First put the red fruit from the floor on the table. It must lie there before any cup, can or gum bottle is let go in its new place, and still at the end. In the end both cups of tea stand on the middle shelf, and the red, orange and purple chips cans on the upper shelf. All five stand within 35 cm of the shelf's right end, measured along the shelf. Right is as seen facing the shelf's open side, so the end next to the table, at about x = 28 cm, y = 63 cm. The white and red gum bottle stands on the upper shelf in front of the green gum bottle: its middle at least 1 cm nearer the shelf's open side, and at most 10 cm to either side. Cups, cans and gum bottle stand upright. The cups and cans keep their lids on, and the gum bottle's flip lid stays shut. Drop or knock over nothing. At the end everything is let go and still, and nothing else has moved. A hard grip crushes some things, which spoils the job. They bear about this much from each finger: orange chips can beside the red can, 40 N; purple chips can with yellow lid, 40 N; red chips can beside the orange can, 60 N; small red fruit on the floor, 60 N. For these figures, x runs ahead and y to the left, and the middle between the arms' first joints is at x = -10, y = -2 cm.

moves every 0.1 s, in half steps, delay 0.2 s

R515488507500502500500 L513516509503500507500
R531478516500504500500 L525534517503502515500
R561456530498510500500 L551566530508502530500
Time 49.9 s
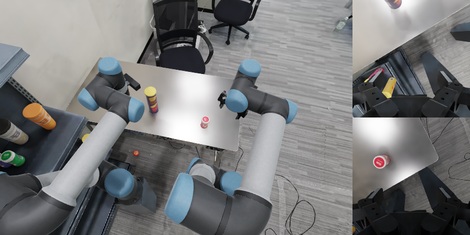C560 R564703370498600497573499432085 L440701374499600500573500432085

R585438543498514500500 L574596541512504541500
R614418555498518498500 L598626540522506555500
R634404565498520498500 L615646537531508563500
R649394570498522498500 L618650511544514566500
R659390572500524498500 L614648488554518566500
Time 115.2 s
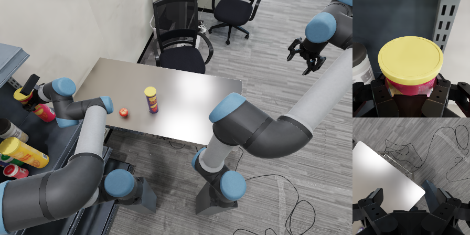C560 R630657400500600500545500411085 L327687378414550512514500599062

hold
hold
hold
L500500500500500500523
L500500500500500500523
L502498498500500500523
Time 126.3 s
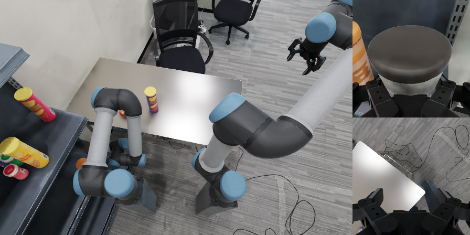C560 R630657400500600500545500411085 L351826365413548500499499600068

hold
hold
hold
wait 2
L500498502500500500518
L500498502500500500518
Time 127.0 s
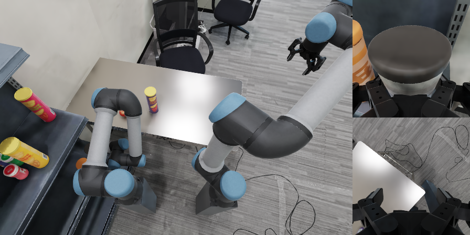C560 R630657400500600500545500411085 L351826365412548500499500600068

L502498502500500500518
L504498503500500500518
L520488502500500500516
L536478501
L563464500
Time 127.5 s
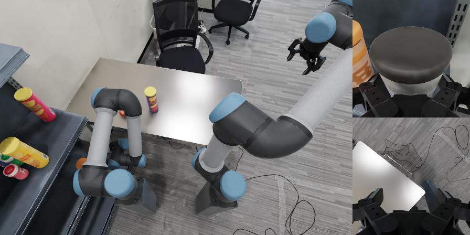C560 R630657400500600500545500411085 L351826365412548499499500600084

L584452498
L614434490498502498500
L638416482
L662402475
L679390470496498497500
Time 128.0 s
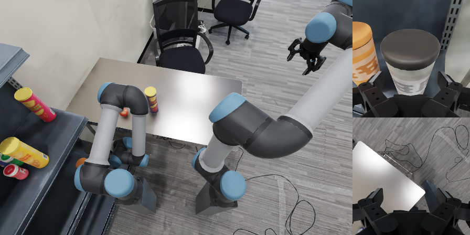C560 R630657400500600500545500411085 L361820365413549500500500600085

L688380465494496499500
L692374464494494499500
L692368466496496497500
L692364468
L690366488499500494500
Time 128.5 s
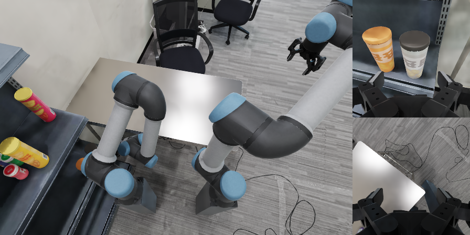C560 R630657400500600500545500411085 L391803362414551498499502600085

L690370507502502492500
L687376534502504490500
L687382555502504490500
L683386576502504488500
L682386591502504488500
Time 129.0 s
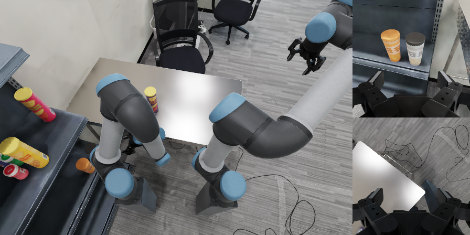C560 R630657400500600500545500411085 L420784363415553499500502600085

L678386602502504488500
L676384612502504488500
L670382619502502488500
L668380622502502488500
L657380626502500488500
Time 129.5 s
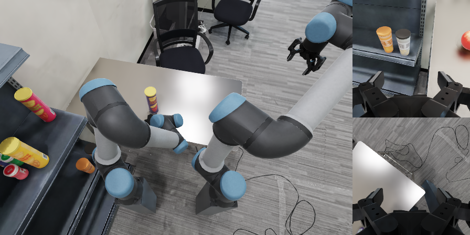C560 R630657400500600500545500411085 L444769376418558501502501600085

L646382628502500490500
L622396617502500492500
L599408607501498494500
L567436576
L541460549
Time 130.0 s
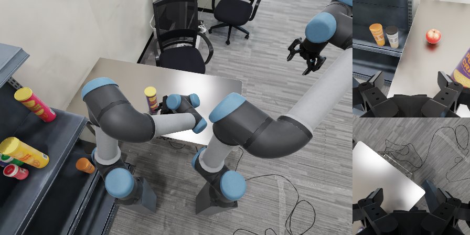C560 R630657400500600500545500411085 L467752395422562502502500600085

L521478527
L510490512
L505498505
hold
L497504495
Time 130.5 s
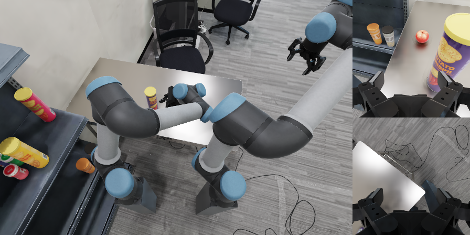C560 R630657400500600500545500411085 L474745403422563502502499600085

L497504495
L495504495
L497504495
L497502495
hold
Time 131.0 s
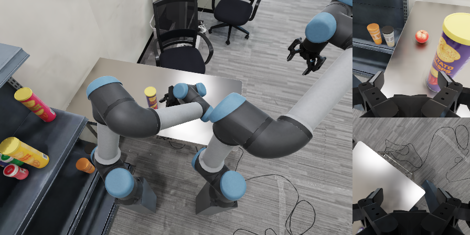C560 R630657400500600500545500411085 L474745403422563501502500600085

hold
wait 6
L502490521
L503480537498498500500
L501466569498496498500
L498454593498494498500
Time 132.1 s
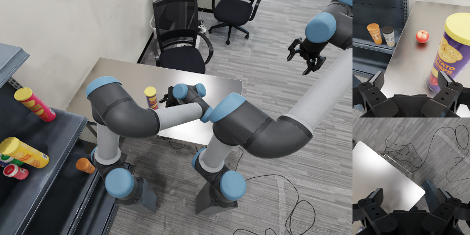C560 R630657400500600500545500411085 L474745403422563502502499600085

L489450608498492498500
L479448616500492498500
L466464603500492500500
L455478587500492500500
L444506558
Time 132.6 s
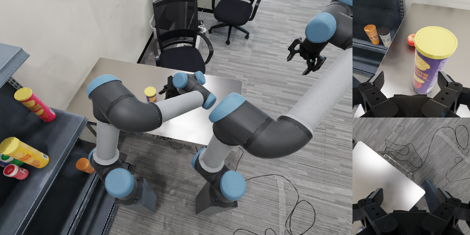C560 R630657400500600500545500411085 L473737418424565499498500600085

L438526537
L439538519
L441544509
L448542504
L455538501
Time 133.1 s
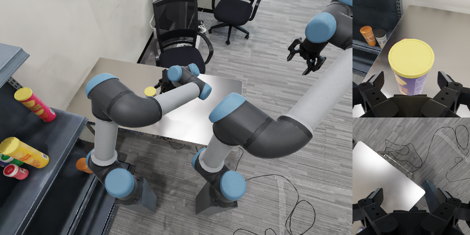C560 R630657400500600500545500411085 L465738425424565497495500600085

L467528500
L478520500
L486512499498500502460
L492506500500500502460
L494504501500500502460
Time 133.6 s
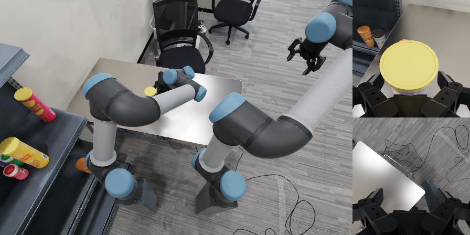C560 R630657400500600500545500411085 L460742425424565497495500600085

hold
L500500500500500500460
L500500500500500500460
L502486498500500500460
L502472498500500500460
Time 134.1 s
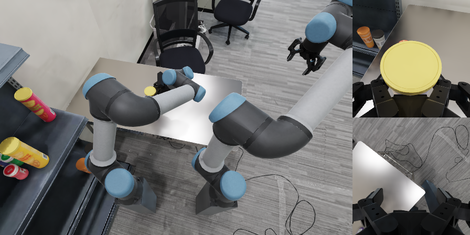C560 R630657400500600500545500411085 L459743425423564497495500600062

L498452498
L496434497
L498442500
L500454500
L502470500
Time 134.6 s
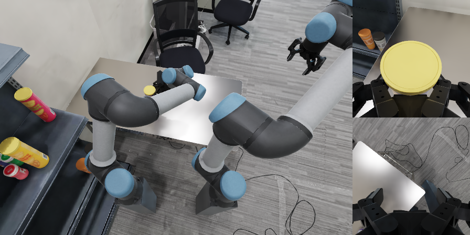C560 R630657400500600500545500411085 L458738424423564496495500600062

L502480500
L504486503
L504488503
L504492503
L502496500
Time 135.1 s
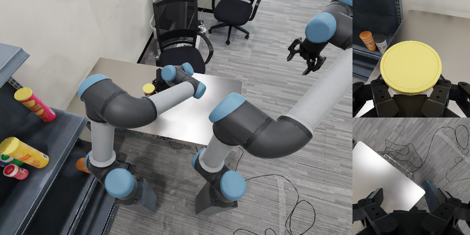C560 R630657400500600500545500411085 L458735424423564496495500600062

hold
hold
hold
L500504498
L500504498
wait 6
L483486495
L464472487
L430444472
L400420460
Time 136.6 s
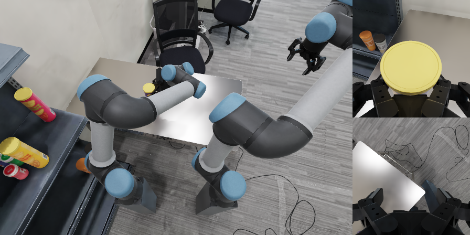C560 R630657400500600500545500411085 L458734424423564497495500600062

L370396446
L347378438
L333368429
L323362425
L320362420
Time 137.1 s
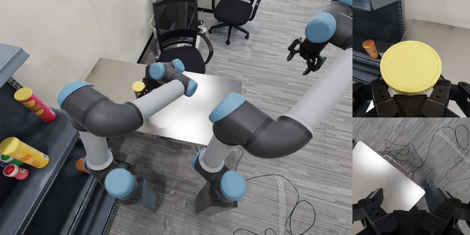C560 R630657400500600500545500411085 L443722418423564496495500600062

L318362418500502500490
L317364413
L318366409
L317370405500504500490
L316374401
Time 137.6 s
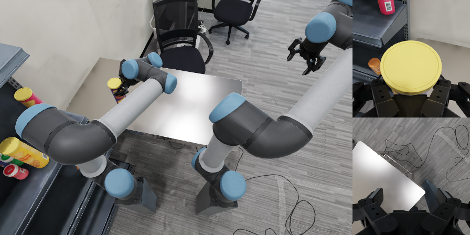C560 R630657400500600500545500411085 L417702407424564497496500600062

L313384394
L312392388500504500490
L310414379
L309432371
L316456368
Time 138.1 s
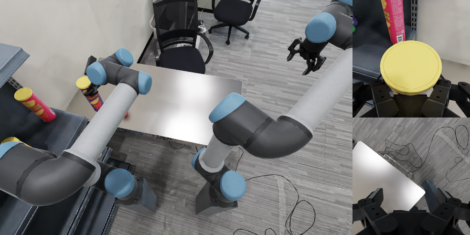C560 R630657400500600500545500411085 L386682390424565498498500600062

L322474366
L350490381500502502490
L374500396
L409518423
L435532447
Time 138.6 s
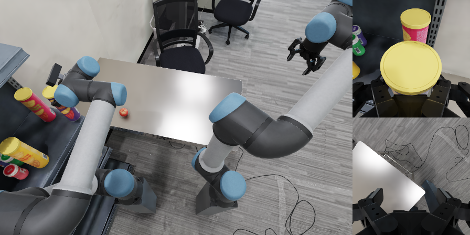C560 R630657400500600500545500411085 L361678372424565499499500600062

L460540466
L477542481
L488532489
L493520495
L494510497
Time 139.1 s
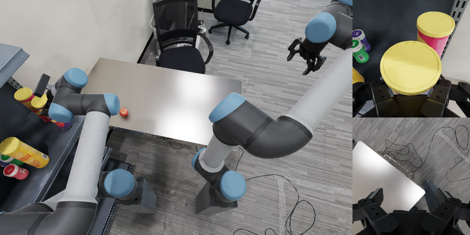C560 R630657400500600500545500411085 L353683366424565499499501600062

L496502497
L496500497
L496498497
L498498498
hold
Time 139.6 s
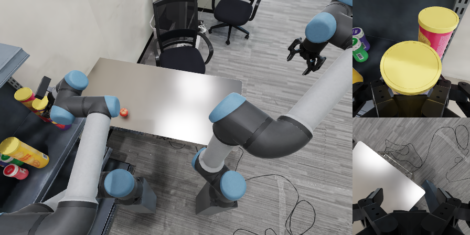C560 R630657400500600500545500411085 L353685365424564499499500600062

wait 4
L500500500500502500523
L500500500500502500523
L502498500500502500523
L504498501500500500523
L520484502500500500520
L536470501500500500505
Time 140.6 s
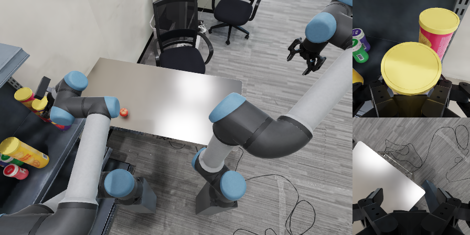C560 R630657400500600500545500411085 L353684365423564500500500600080

L559454501
L575442502
L602456501
L624472502
L630494501
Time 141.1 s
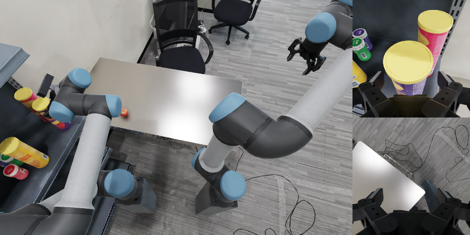C560 R630657400500600500545500411085 L359680365423564499500501600085

L631508499
L598510499
L566508497
L537504497
L518502500
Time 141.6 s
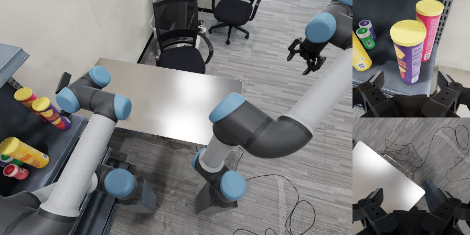C560 R630657400500600500545500411085 L376679365423564500500501600085

L510500500
L506498501
hold
hold
hold
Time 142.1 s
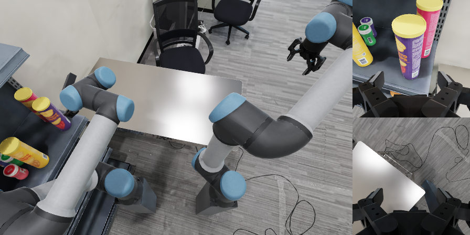C560 R630657400500600500545500411085 L380680365423564500500500600085

hold
hold
hold
hold
hold
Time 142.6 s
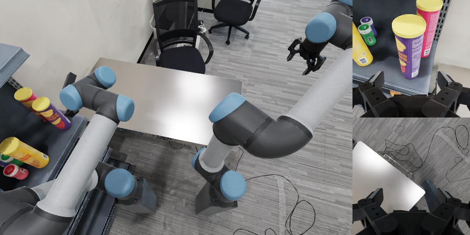C560 R630657400500600500545500411085 L380679365423564500500500600085

hold
hold
hold
hold
hold
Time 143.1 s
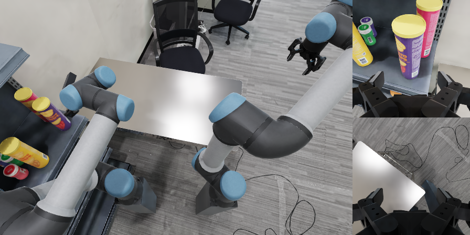C560 R630657400500600500545500411085 L380679365423564500500500600085

hold
hold
hold
hold
hold
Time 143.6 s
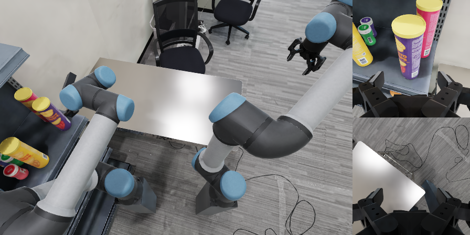C560 R630657400500600500545500411085 L380679365423564500500500600085

done
